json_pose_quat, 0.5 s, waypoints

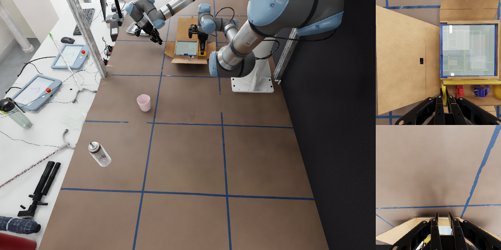R 629 -315 55, -57 1 -82, -3 -100 0, 30. L 318 -198 54, 0 0 -100, -3 -100 0, 10. Camera 372 1111 1020, 2 -57 -82, -100 -3 -1
{"right": {"position": [0.629, -0.315, 0.055], "rotation": [0.002, -0.954, 0.013, 0.300], "gripper": 0.030}, "left": {"position": [0.318, -0.198, 0.054], "rotation": [0.000, 1.000, -0.013, -0.001], "gripper": 0.010}}

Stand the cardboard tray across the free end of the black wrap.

{"right": {"gripper": 0.031}, "left": {"position": [0.317, -0.197, 0.040], "rotation": [-0.001, 1.000, -0.013, -0.001], "gripper": 0.000}}
